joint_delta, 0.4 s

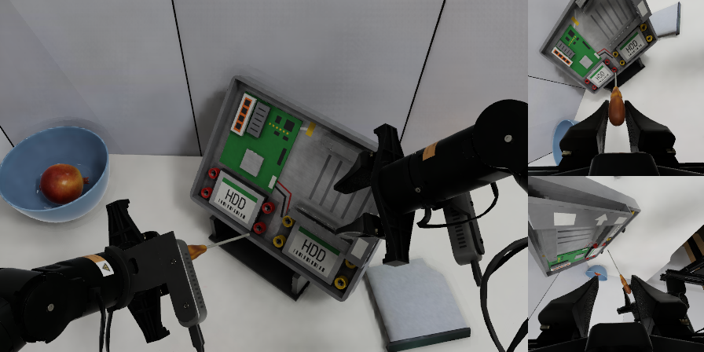R joints 20 100 -91 30 64 100, 357 -56 279, 16 58 -80, -98 -1 -21, 52. L joints -22 71 -43 -18 23 68, 309 162 225, 60 -35 -72, -80 -36 -48, 24. Camera 28 19 774, 61 5 -79, 6 -100 -2

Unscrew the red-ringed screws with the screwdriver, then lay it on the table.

L506506528436441794476
